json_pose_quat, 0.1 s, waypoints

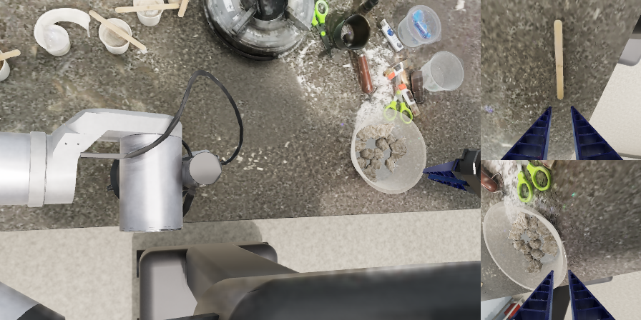R 193 -361 80, 20 32 -93, -49 -79 -37, 22. L 181 212 40, 0 1 -100, -97 -25 0, 29. Camera 147 204 734, 11 -25 -96, -4 -97 24
{"right": {"position": [0.193, -0.361, 0.080], "rotation": [0.184, -0.943, 0.271, -0.051], "gripper": 0.022}, "left": {"position": [0.181, 0.212, 0.040], "rotation": [0.001, -0.789, 0.614, 0.004], "gripper": 0.029}}

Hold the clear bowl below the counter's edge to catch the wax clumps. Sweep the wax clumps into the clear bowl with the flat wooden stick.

{"right": {"position": [0.191, -0.366, 0.116], "rotation": [0.181, -0.941, 0.280, -0.055], "gripper": 0.062}, "left": {"position": [0.183, 0.211, 0.079], "rotation": [-0.003, -0.790, 0.613, 0.003], "gripper": 0.062}}
